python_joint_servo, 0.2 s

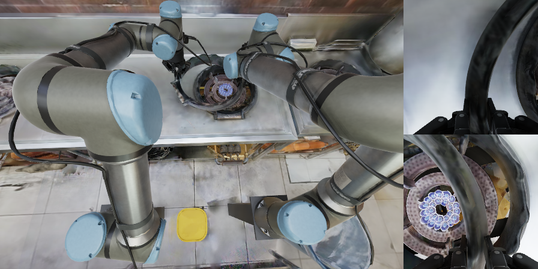R joints -72 -113 -99 -59 92 31, 606 -245 93, 0 1 -100, -22 -97 -1, 23. L joints -99 -127 -77 -68 91 4, 677 71 89, -1 0 -100, -22 -97 0, 23. Camera 73 3 768, 37 -5 -93, -5 -100 3
right.servo_j([-1.255, -1.972, -1.727, -1.027, 1.607, 0.535])
right.gripper.move(0.023)
left.servo_j([-1.726, -2.211, -1.351, -1.180, 1.582, 0.067])
left.gripper.move(0.023)

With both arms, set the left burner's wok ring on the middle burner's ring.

right.servo_j([-1.346, -1.967, -1.731, -1.031, 1.596, 0.449])
right.gripper.move(0.000)
left.servo_j([-1.792, -2.258, -1.266, -1.212, 1.589, -0.005])
left.gripper.move(0.000)
